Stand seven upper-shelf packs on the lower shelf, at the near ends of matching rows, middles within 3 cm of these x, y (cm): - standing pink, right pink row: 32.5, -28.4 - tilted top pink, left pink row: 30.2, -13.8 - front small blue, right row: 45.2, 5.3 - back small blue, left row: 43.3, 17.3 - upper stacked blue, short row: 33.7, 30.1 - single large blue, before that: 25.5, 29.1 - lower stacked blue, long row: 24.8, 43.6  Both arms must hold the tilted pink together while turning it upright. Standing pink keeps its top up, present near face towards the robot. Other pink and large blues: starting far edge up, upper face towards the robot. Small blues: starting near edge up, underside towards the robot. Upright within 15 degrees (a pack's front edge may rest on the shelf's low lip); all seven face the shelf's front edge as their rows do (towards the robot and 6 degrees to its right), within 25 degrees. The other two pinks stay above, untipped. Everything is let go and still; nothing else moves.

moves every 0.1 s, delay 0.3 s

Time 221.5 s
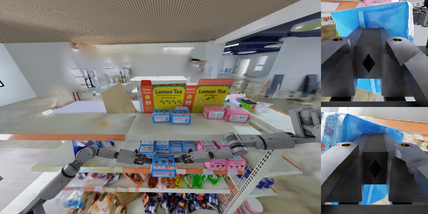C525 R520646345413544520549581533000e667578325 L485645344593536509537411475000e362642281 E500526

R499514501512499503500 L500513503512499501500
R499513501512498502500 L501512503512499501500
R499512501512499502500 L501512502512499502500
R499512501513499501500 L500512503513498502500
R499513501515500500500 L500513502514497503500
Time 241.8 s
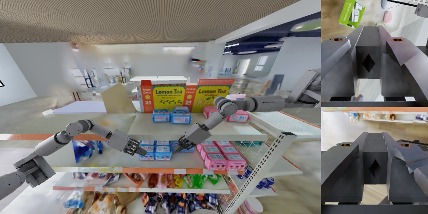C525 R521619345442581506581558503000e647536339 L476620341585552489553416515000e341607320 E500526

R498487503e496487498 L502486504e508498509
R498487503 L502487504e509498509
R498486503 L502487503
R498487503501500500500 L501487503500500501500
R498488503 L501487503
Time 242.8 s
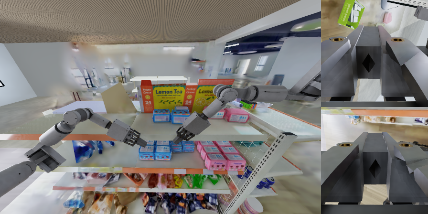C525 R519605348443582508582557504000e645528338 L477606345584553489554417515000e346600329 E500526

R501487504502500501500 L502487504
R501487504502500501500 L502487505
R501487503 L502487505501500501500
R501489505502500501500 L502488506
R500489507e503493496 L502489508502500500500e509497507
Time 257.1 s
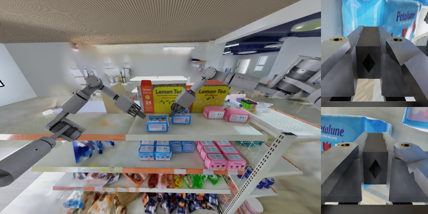C525 R515589391445583514584554510000e628528343 L470590390576564496564424508000e362575347 E500526

R501515501500499500500 L501515501
R500515501 L501514500
R500515500 L500514500
R500514500 L500515500
R495509500 L505510500
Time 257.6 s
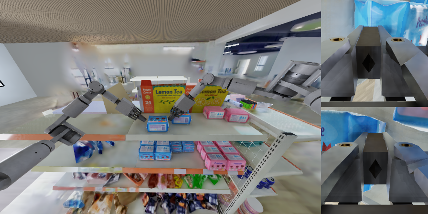C525 R515597391445583514584554511000e628532344 L470597390576564496564424508000e361580345 E500526

R489505500 L511505500
R486503499 L513503500
R487503499 L512503501
R493502500 L507502501
R496501500 L503501500
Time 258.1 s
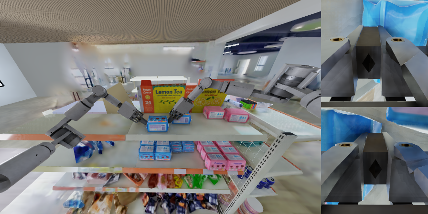C525 R512601391445583514584553512000e627534345 L473603390576565496565424508000e362582345 E500526

R496500500 L504501500
R497494498 L503494499
R498489497 L501488498
R498486496 L501485497
R498485497 L501486497
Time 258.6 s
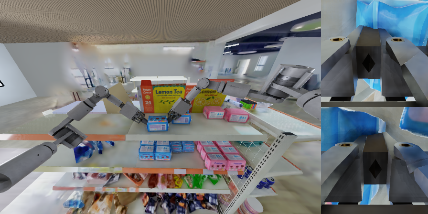C525 R511602393447583515585552511000e624533346 L475603390576565496565425508000e364582345 E500526

R498485497 L501486497
R498486496 L501486497
R498485496 L501485497
R498490498 L501490498
R498497499 L501497500
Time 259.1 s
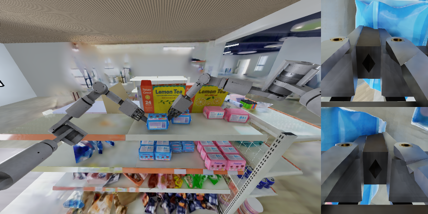C525 R511594391447584514585552511000e624530345 L475595389575566496566425508000e365578347 E500526

R498499499
R498499499
R498499499
hold
R498499499
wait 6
R498499499
R497500493 L499500494500500498500
R495500488500500502500 L498500488499500497500
R494500487500500503500 L497501487499499497500
R494500486499500503500 L497501487500499497500
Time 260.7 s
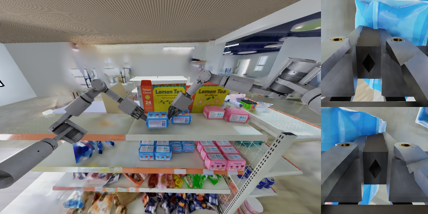C525 R511593390447584514585552511000e624529344 L475594387576565496565424508000e364578346 E500526

R494499486499500503500 L497501487500500497500
R494499486 L497501487499500496500
R494500486499500503500 L497500487499500496500
R494499487499500503500 L497501488499500497500
R494499487 L497501488499500497500
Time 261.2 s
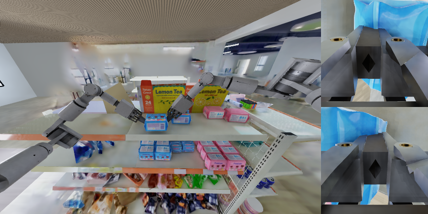C525 R508594382443581514582555511000e628529344 L473594380580560496560421509000e357584342 E500526

R494499486499500503500 L497501487499500497500
R494499486499500504500 L497501486499500497500
R494500487 L497500487500500496500
R494500487500500502500 L497500487500500496500
R494499486500500503500 L497501487499500497500
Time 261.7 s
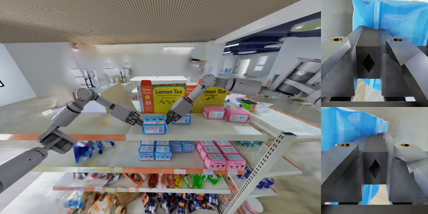C525 R506594375440579513580559510000e630529343 L471595374582556495557418509000e352588338 E500526

R493499486499500503500 L497501487499500497500
R493499487499500503500 L497501487499500497500
R494499487499500503500 L497501487499500497500
R494499487 L497500487500500496500
R493499487500500503500 L497501487500500496500
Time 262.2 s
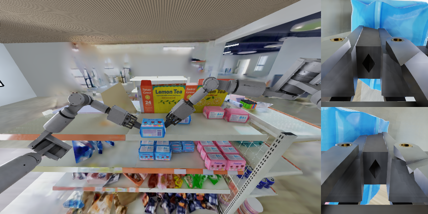C525 R504595369438577512578561510000e632529343 L468595367586552495552415510000e346593333 E500526

R493499486500500504500 L497501487499500497500
R494499486499500503500 L497501487499500497500
R493498486499500503500 L497501487500500496500
R493498486500500503500 L497501486499500496500
R494499487 L497501487499499497500
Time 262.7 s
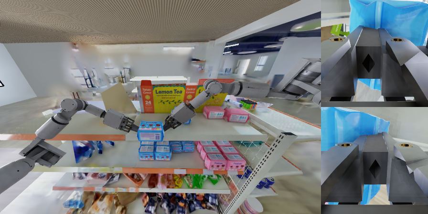C525 R502595362435575512576564509000e633529342 L466595360588547495547412510000e341598327 E500526

R493501488500500503500 L497503488
R492504489500500505500 L496506489500500498500
R492505489499499505500 L496507489499500497500
R492505489499499504500 L495508489499500497500
R492505489500500504500 L495508490500500497500
